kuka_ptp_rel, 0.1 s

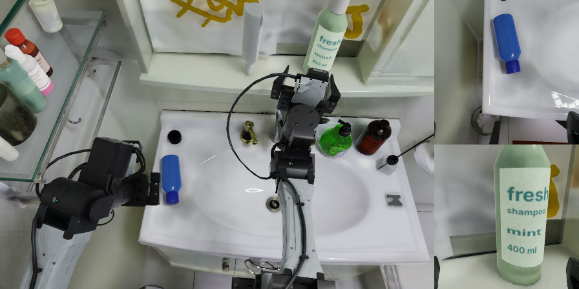R joints -3 75 63 19 10 0, 415 -347 424, 89 -44 13, -44 -90 -2, 97. L joints -15 77 98 -83 -8 -15, 258 87 319, 48 -10 -87, -20 -98 0, 98. Camera -33 -81 940, 50 -5 -86, -15 -99 -4

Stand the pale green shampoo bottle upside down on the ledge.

R: PTP_REL {A1 -0.32, A2 0.22, A3 0.48, A4 -0.73, A5 0.07, A6 -0.07}
R: GRIP(98.1)
